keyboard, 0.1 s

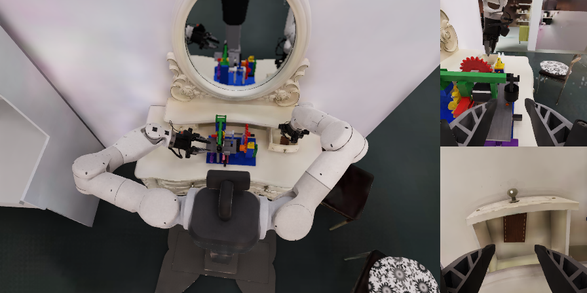R 363 1140 671, 1 99 16, -97 -3 23, 54. L -53 1060 560, 93 37 -4, -3 -2 -100, 37. Camera 1242, 1 88 47, 100 -1 0

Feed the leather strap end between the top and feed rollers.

R> f2
